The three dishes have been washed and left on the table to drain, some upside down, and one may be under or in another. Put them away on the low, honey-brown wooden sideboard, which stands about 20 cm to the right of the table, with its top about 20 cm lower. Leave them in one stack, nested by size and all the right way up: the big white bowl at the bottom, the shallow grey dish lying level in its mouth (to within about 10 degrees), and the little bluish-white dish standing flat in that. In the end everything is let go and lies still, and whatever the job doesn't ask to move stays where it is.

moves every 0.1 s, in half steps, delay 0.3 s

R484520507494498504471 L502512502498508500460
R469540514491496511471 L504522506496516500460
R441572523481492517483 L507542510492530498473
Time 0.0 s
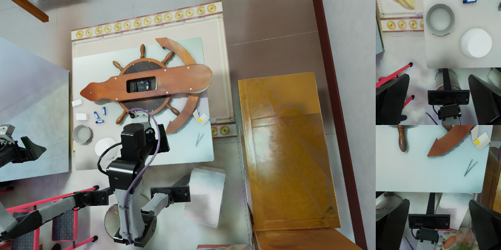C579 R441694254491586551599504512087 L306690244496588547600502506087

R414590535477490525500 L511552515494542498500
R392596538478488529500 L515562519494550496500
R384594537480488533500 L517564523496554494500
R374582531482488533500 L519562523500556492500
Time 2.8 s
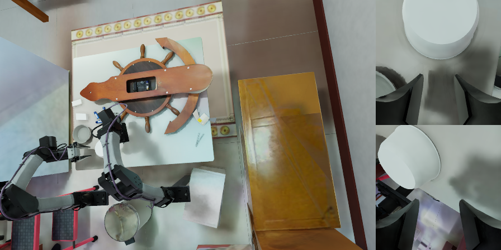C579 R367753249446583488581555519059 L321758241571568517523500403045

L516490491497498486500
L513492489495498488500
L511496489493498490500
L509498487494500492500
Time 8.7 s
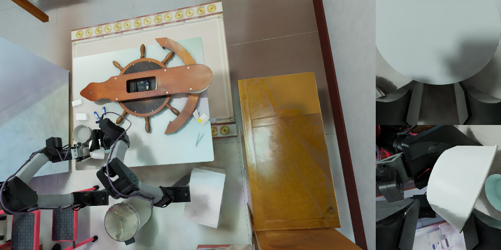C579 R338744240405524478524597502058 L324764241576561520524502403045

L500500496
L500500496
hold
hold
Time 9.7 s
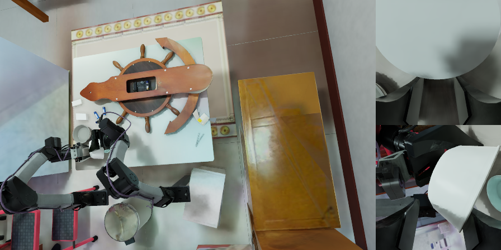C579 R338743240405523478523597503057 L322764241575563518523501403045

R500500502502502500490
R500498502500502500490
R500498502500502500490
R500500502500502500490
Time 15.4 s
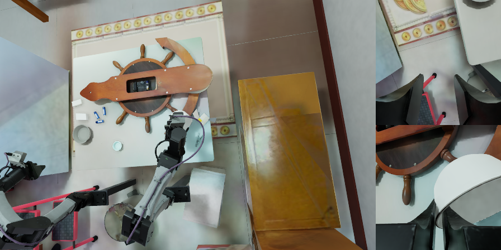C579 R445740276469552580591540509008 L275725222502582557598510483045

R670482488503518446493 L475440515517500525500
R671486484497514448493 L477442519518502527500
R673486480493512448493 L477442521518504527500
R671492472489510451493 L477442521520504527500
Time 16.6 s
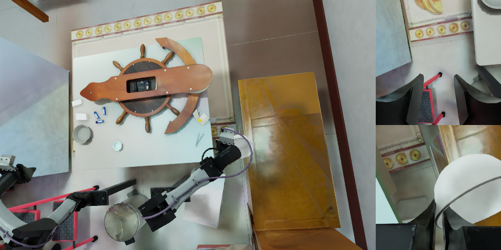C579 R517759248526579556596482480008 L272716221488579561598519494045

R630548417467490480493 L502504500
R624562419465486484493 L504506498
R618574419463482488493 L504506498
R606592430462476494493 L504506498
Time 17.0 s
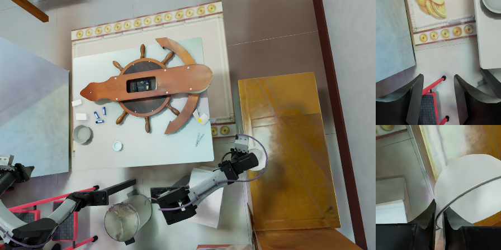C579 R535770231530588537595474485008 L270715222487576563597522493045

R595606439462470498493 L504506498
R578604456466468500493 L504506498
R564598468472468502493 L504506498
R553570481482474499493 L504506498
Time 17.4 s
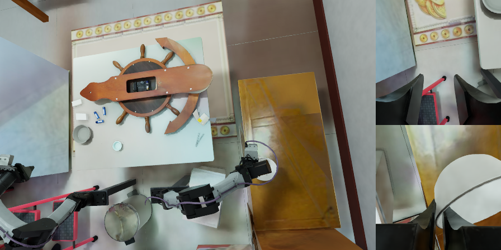C579 R548786216526595519597474498008 L270715222487576563597522493045

R547550489488480497493 L502504498
R540520496496488494493
R538504502502494492493
R534496506506498492493
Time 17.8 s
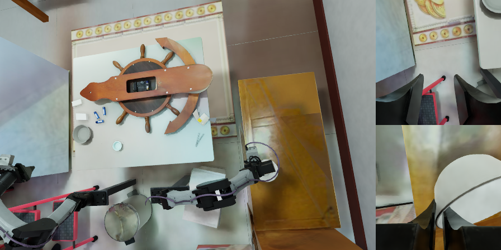C579 R553803210518598506597481517008 L271715222487577563597522493045

R534496506508500492493
R532496506508502492493
R530496506508502492493
R526498507508502494493
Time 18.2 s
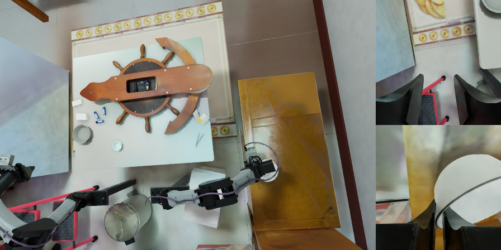C579 R555805209517598504596482522008 L271715222488577563597522493045

R516500507506502496493
R508502508
R504502508
R504500508
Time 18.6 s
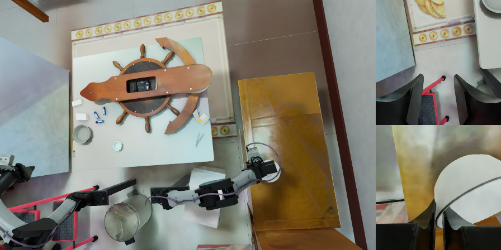C579 R557804208519598504596481521008 L271715222488577563597522493045

R504500508
R504498508
R504498506
R502498504
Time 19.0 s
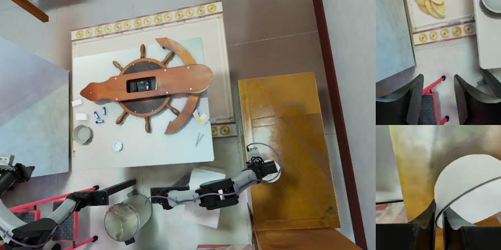C579 R558805208519598504596481521008 L271715222488577563597522493045

hold
hold
hold
hold
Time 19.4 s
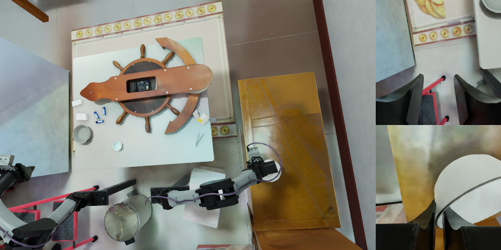C579 R558805209520598506596480521008 L271715222488577563597522493045

hold
R498504500498500500493
R498508500496500500493
R498514498492500500493
R500518494488500501493
R500516494488500499493
R500514496488500499493
R500514498490498499493
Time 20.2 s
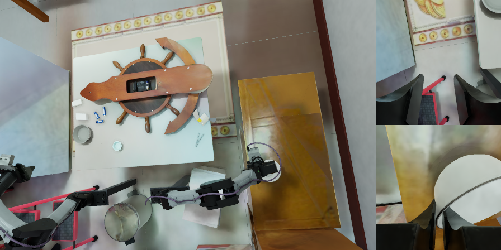C579 R558806209519598505596480521008 L271715222488577563597522493045

R502514498490498499493
R502516498490498499493
R502514498492498496493
R502512500492498496493
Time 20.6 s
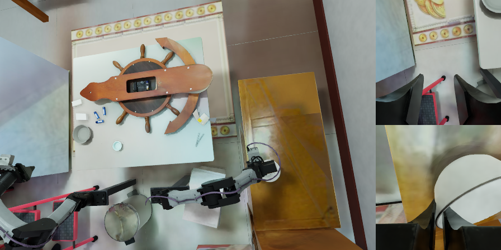C579 R558808208519598503596481521008 L271715222488577563597522493045

R502512500492498496493
R500516500492498498493
R498516500492498498493
R500500500500500500493
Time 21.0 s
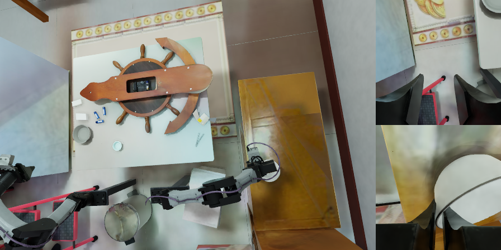C579 R558810208519598503596481521008 L271715222488577563597522493045

R500500500
hold
hold
hold
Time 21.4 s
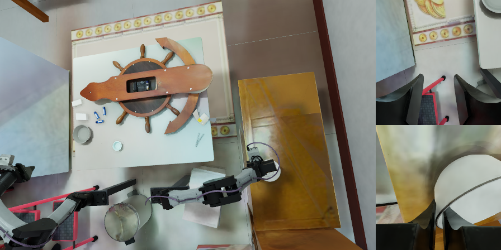C579 R559811208520598502596479521008 L271715222488577563597522493045

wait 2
R494502498
R494504498
R496502498
R496502498498500500535
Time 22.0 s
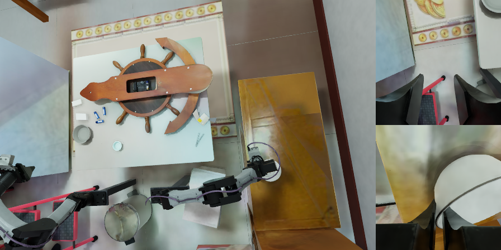C579 R560811209521598503595479521008 L271715222488577563597522493045

R496502498498500500535
R496502498498500500527
R496502498
R496502498
R496502498
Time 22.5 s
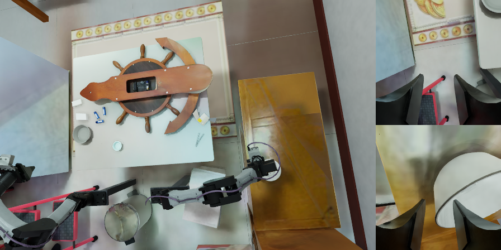C579 R560811209521598503595479521041 L271715222488577563597522493045

R496502498
R496498498
R494494498
R494484498
R494474498
R494462498
R496446498
R500430500
R504414502
R508408504
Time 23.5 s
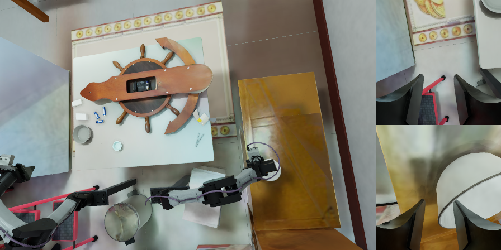C579 R559811208520598502596480521041 L271715222488577563597522493045

R506414502
R502434502
R498452500
R498462500
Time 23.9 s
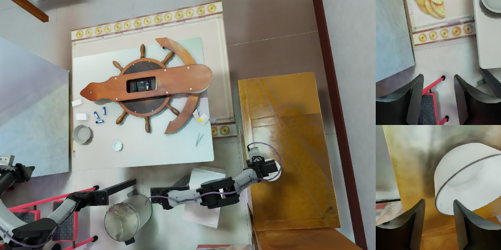C579 R559805208520598502596480521041 L271715222488577563597522493045

R500462500
R502462502
R502462502
R504464502
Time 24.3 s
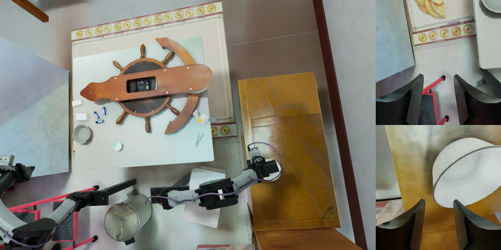C579 R559802208519598502596481521041 L271715222488577563597522493045

R504474502
R502490502
R496504498
R494508498
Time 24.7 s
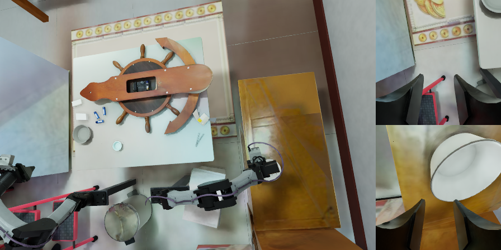C579 R559798208521598503596479521041 L271715222488577563597522493045

R496506498
R500504500
hold
hold
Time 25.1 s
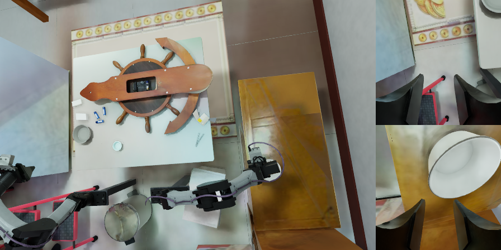C579 R559797208521598503595479521041 L271715222488577563597522493045

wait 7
R512480503504500494505
R522458507505500490505
R535414516507500480500
R549368523510498471500
R536322532514496465500
R512300539514492465500
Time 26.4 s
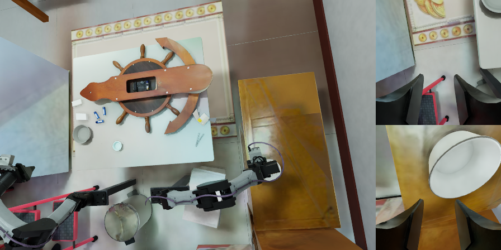C579 R559796208521598502595479521046 L271715222488577563597522493045

R475312555512486469500
R448338571511480475500
R423380594509472485500
R410410609507466490500
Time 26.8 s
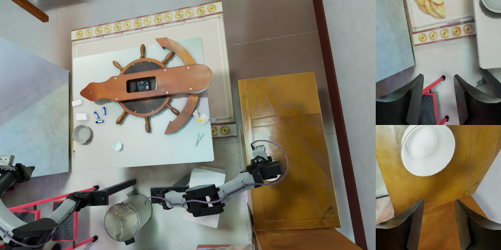C579 R564772213537593508590462522046 L271715222488577563597522493045

R398434618506462494500
R391446620504460496500
R386454619504460498500
R382458613504458498500
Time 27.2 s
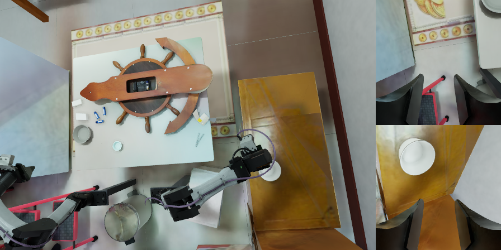C579 R553752230543589518582454534046 L271715222488577563597522493045

R374464603504458498500
R367468598504458498500
R361468588504456498500
R358468582506456500500
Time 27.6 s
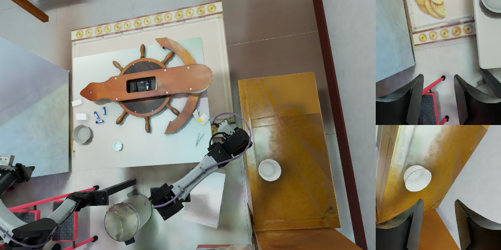C579 R534746251537588528572453552046 L271715222488577563597522493045

R352470570504454500500
R349472565504454500500
R345476559504452500500
R343478553504452500500
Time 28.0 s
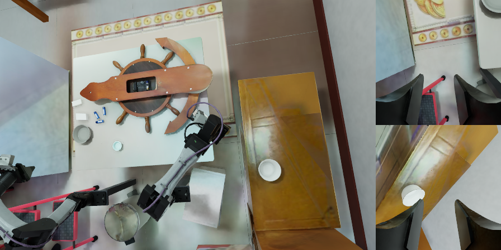C579 R511743268529588536556453568046 L271715222488577563597522493045

R340480547504452500500
R340478543504450502500
R338480537502450502500
R337480531502450502500
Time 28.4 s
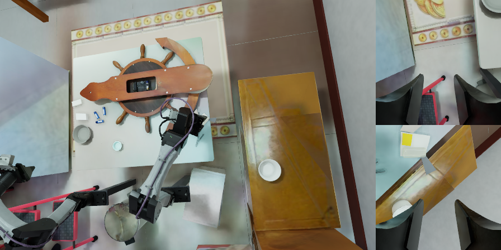C579 R485740280518589543536453581046 L271715222488577563597522493045

R333478529504450502500
R333472529506450504500
R333468529506452504500
R333466531506452504500
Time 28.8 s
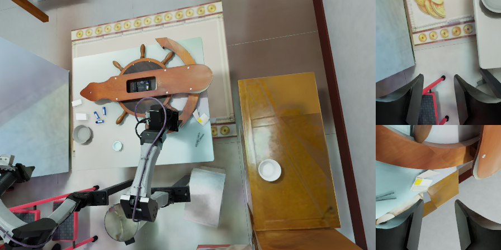C579 R457740287506590544512456589046 L271715222488577563597522493045

R329476528504452504500
R329494520500454504500
R328502510498454502500
R326502506500454504500
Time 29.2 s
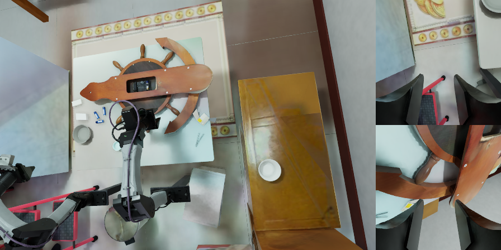C579 R428736291493589546488454588046 L271715222488577563597522493045

R324502498500456504500
R325502494500456504500
R325506482498458504500
R328510474498458504500
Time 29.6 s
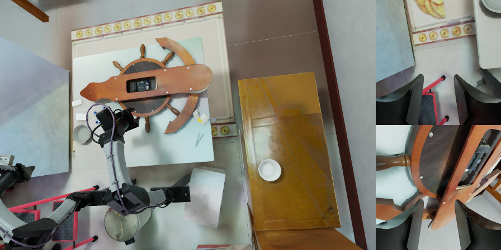C579 R400736292483589541467455583046 L271715222488577563597522493045

R331516459498458502500
R333518449498458502500
R336522437496458502500
R340522431496458502500
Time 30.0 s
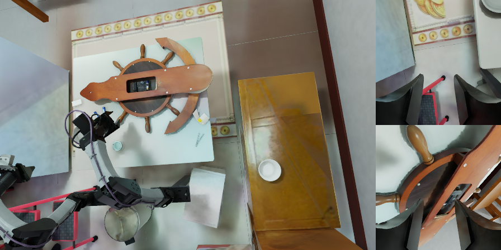C579 R371738288475590536449456574046 L271715222488577563597522493045

R347530420496460502500
R353538412496460500500
R377550415494464496500
R396558424492468494500
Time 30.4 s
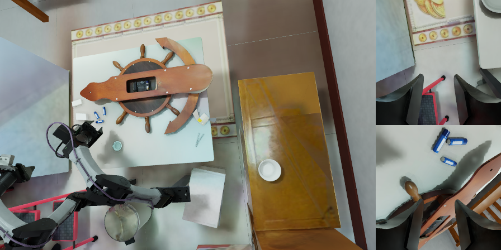C579 R345741278468590530435457562046 L271715222488577563597522493045

R435560456492478494500
R465558480492486494500
R482540497494492496500
R484520503496494500500
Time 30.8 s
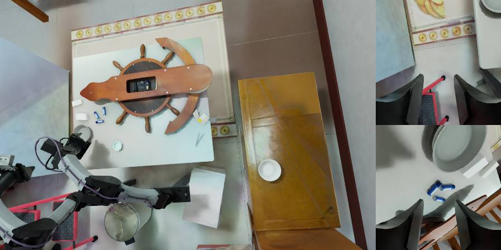C579 R325748263467592522424460551046 L271715222488577563597522493045

R484508507498494502500
R486504507498494504500
R488506507498494504500
R488506507498494504500
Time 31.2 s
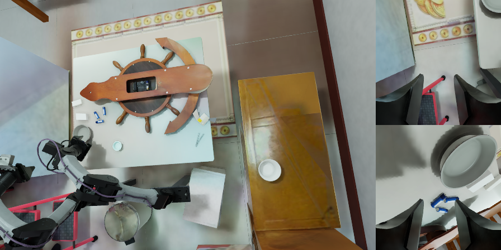C579 R323754261470593519421464550046 L271715222488577563597522493045

R488506505498496504500
R488504505
R490502507
R494498506
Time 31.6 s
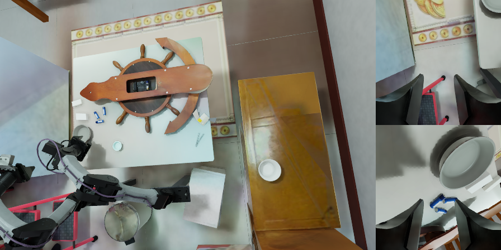C579 R323754261469593518420464549046 L271715222488577563597522493045

R496496506
R496496506
R498496506
R500498506
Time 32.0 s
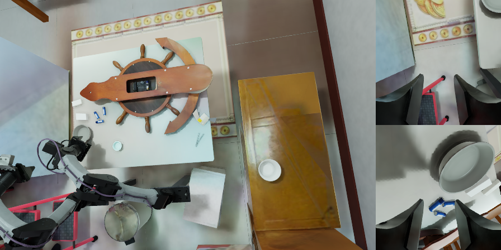C579 R322755261469593517420465548046 L271715222488577563597522493045

R500498504
hold
hold
hold
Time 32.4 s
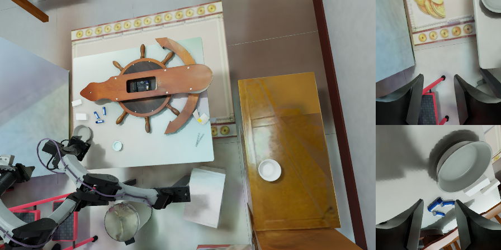C579 R321755261468593517420463548046 L271715222488577563597522493045

R498508502
R496516502
R490530507500500498500
R488544507
R488548509
R488542509
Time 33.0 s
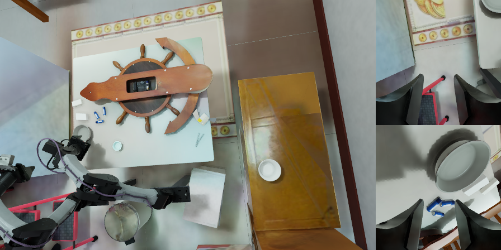C579 R321755262467593518421463548046 L271715222488577563597522493045

R486532509
R485526511
R486522509
R490518509
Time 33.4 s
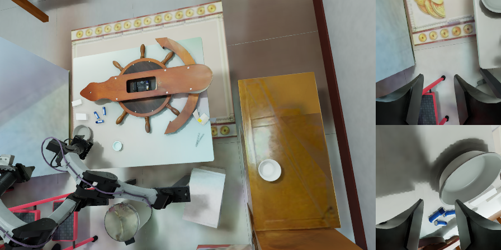C579 R319763263469594517420465549046 L271715222488577563597522493045

R494512506
R498506504
R498504504
R500504502
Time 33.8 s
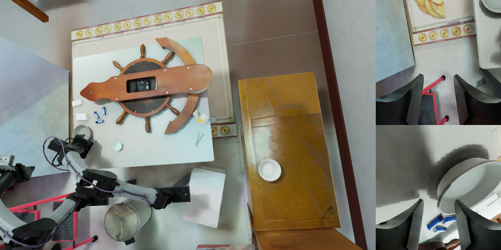C579 R317766263468593517420464548046 L271715222488577563597522493045

R500504502
R500504502
R500504502
R502504502
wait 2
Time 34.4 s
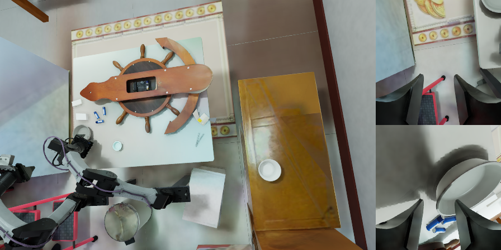C579 R317766264468593517420464548046 L271715222488577563597522493045

R502500500502500498460
R502500500502500498460
R502500500502500498471
R504504498500500498494
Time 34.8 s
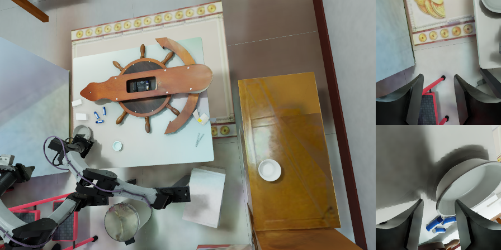C579 R317766264468593517420464548037 L271715222488577563597522493045

R506504496500500498495
R506504496500500498495
R504504496500500498495
R504504496
